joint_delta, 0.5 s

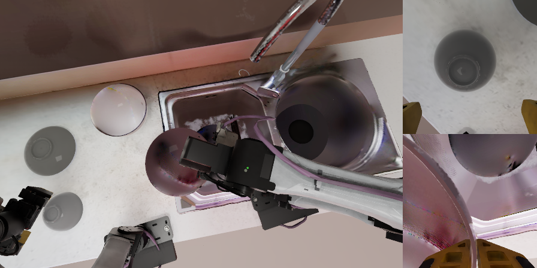R joints 56 71 56 -63 -2 87, 125 -32 137, 9 19 -98, -50 -84 -20, 4. L joints 55 77 60 -64 1 5, 143 433 136, 10 12 -99, 77 -64 0, 86. Camera 98 3 699, 22 -7 -97, -29 -96 0

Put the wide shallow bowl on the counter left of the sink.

R600608590613534595496 L500500500500500500499
